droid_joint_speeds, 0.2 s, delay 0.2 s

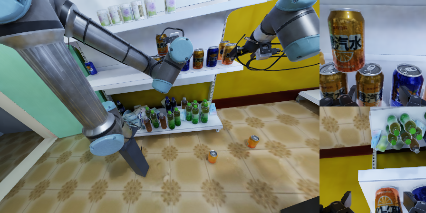R joints 120 -91 123 -165 -102 12, 466 -131 769, 69 15 -71, -21 98 0, 88. L joints -136 -91 -132 2 150 -217, 386 222 818, 89 33 -33, 35 -94 0, 74. Camera -261 41 997, 70 37 -61, 34 -92 -17

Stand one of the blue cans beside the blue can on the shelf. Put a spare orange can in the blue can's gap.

[0.01, 0.03, 0.14, -0.16, -0.06, 0.07, 0.00, -0.03, -0.08, 0.07, 0.00, 0.00, -0.01, 0.16]
